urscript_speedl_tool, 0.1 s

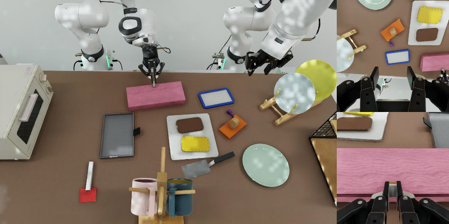R -51 831 797, 14 58 -80, -98 -1 -18, 13. L 315 543 573, -3 98 21, -99 -1 -11, 54. Camera 894, 2 81 59, 100 -3 0

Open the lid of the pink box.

speedl(in_tool([0.079, 0.001, -0.036, 0.00, -0.72, -0.01]), a=5) # right
rq_move(255) # right
speedl(in_tool([0.000, 0.000, 0.000, 0.00, 0.00, 0.00]), a=5) # left
rq_move(96) # left
